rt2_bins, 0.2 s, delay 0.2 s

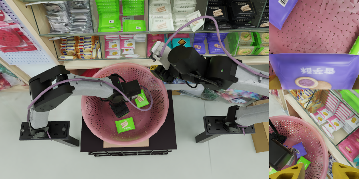R 172 -77 283, 52 58 -63, 80 -59 12, 30. L 114 89 -18, 3 6 -100, -86 -50 -6, 76. Camera -173 -3 979, 34 1 -94, -3 -100 -2

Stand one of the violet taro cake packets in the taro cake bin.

0 126 127 135 142 130 126 171 139 113 160 92 124 169 58
